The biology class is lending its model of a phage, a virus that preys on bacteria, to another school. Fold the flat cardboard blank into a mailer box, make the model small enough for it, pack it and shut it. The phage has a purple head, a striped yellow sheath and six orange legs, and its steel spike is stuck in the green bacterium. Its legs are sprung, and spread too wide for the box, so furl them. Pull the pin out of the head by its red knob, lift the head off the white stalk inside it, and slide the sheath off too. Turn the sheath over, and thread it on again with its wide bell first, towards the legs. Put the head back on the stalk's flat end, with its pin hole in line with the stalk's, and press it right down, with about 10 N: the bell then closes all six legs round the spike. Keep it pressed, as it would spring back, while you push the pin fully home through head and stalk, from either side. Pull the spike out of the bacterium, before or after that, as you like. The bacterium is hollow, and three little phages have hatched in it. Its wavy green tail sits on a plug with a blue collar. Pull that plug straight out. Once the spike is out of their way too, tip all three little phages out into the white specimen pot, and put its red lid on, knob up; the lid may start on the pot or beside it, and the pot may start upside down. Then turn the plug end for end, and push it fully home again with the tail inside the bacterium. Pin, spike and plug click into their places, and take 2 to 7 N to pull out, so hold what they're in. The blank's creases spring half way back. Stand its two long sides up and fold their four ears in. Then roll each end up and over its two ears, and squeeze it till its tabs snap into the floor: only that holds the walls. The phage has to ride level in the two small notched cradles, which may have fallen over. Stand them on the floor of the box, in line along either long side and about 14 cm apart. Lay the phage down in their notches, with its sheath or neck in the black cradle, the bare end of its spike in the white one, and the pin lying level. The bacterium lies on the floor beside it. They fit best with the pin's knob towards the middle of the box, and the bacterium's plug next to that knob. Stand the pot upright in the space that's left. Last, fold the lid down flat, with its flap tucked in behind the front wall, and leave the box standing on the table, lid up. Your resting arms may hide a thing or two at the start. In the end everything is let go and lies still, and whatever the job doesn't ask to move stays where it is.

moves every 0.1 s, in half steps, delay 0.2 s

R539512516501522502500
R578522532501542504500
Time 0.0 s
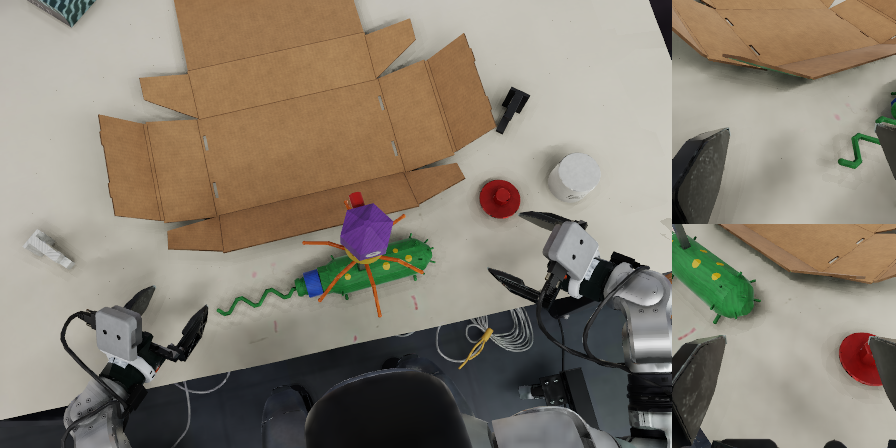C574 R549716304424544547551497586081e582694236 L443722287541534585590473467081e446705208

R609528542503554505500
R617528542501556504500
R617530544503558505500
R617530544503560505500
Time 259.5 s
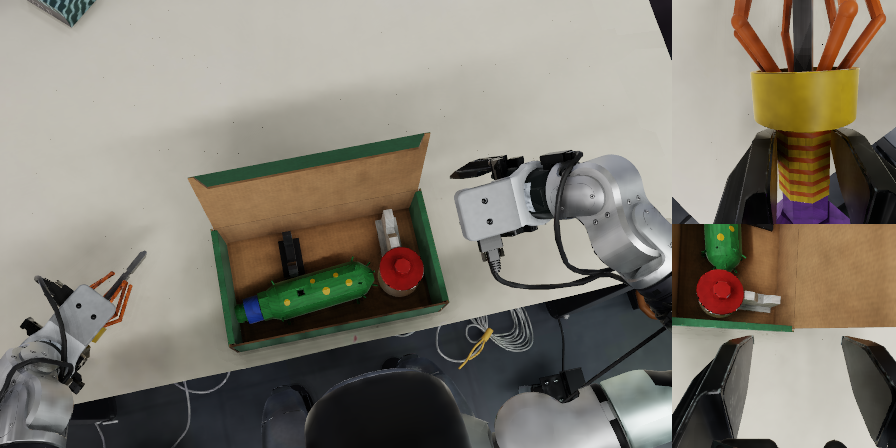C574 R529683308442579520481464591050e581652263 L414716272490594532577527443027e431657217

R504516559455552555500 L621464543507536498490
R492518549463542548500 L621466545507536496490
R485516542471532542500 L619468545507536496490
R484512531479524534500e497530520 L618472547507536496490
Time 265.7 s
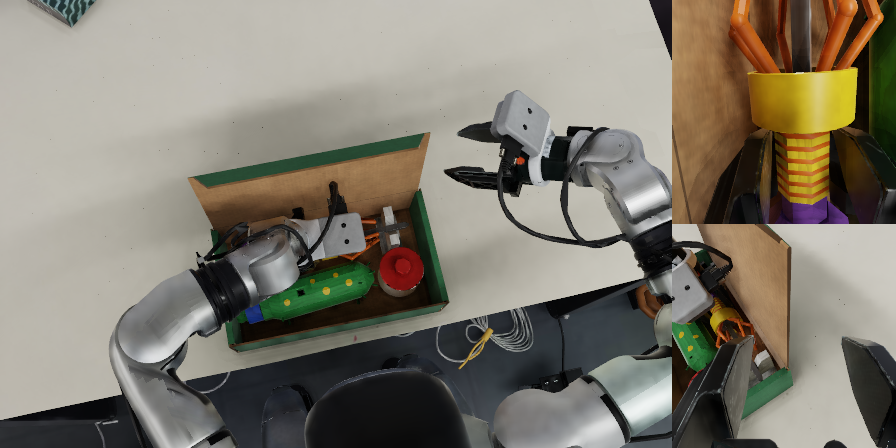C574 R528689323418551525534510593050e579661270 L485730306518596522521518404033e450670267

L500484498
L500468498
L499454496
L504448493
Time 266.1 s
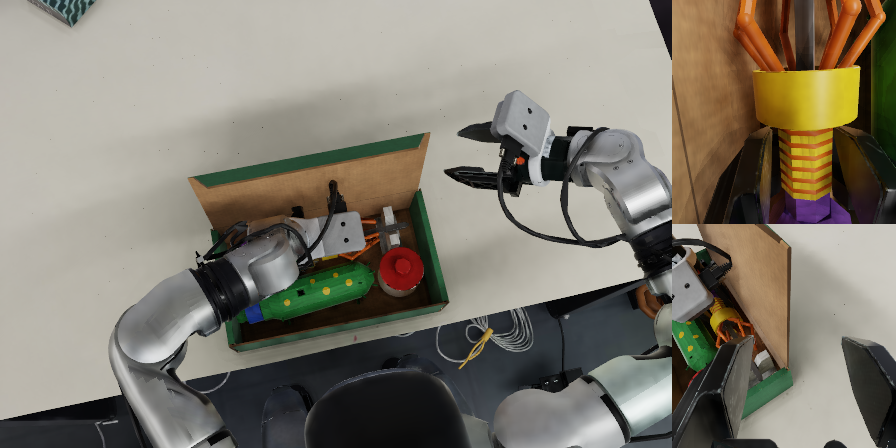C574 R528689323418551525534510593050e579661270 L485729307517596523521519404033e450669267

L502436490
L503426486
L492438457511512480500
L481454429524526463500
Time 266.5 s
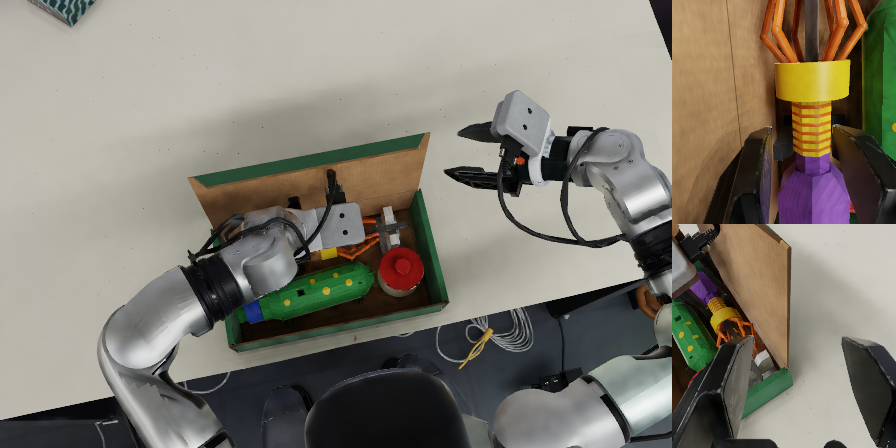C574 R528689323418551525534510593050e579661270 L484718307517596524520520404033e447663264

L481460404537532454466
L501454397545538454466
L495450398550528457481
L497448398552524458500
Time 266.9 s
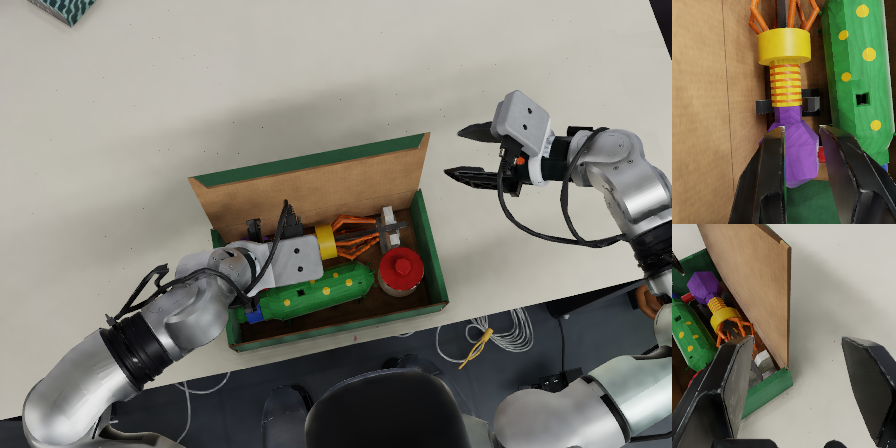C574 R528689323418551525534510593050e579661270 L477710295536586535519530407010e434660245

L505446398552526458500
L504446396552524458500
L505454408543524461500
L497466423533520467500
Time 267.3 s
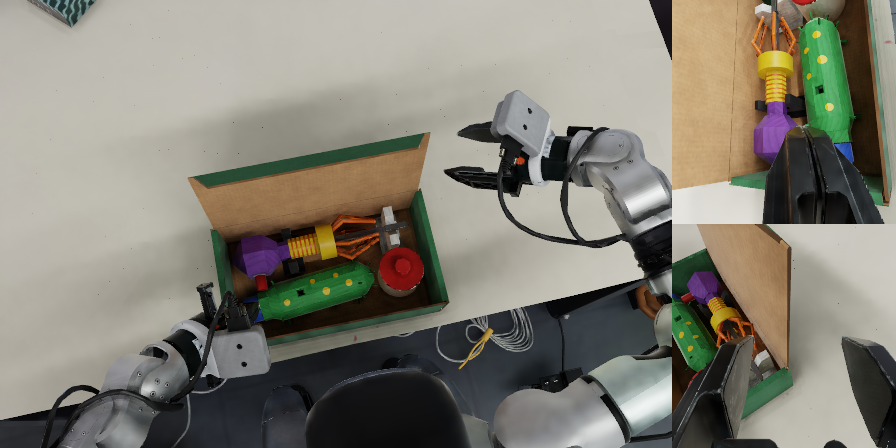C574 R528689323418551525534510593050e579661270 L472701279556561555520555419000e432656214

L499478440523516473500e507490496
L492486450516508477500e504492501
L494490466508504484500
L493490478507502487500
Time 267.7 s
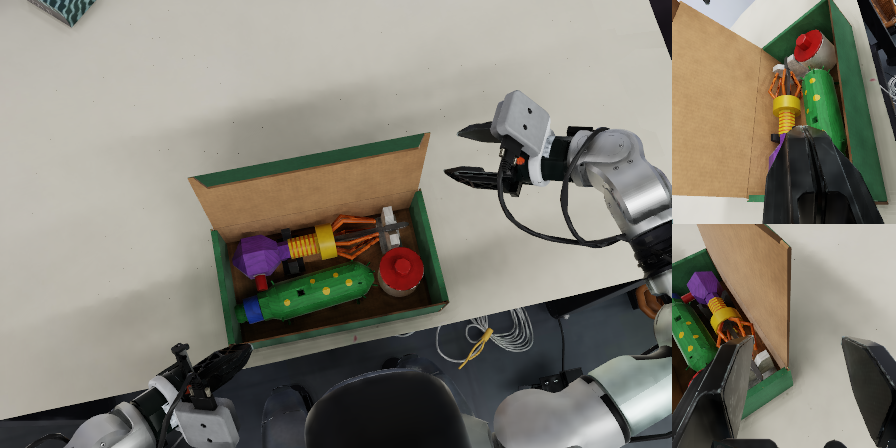C574 R528689323418551525534510593050e579661270 L471694267572538559520569431000e437652206

L495498486500498492500
L496502493497496495500
L499502496495496495500
L499502498495496495500
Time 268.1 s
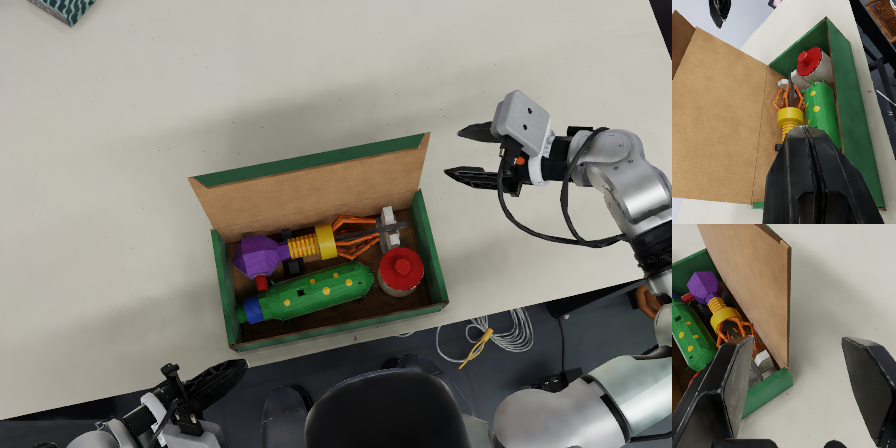C574 R528689323418551525534510593050e579661270 L470693264575531558521573434000e437652206

L499502498495496495500
L498504500495494495500
L498502500497496497500
hold
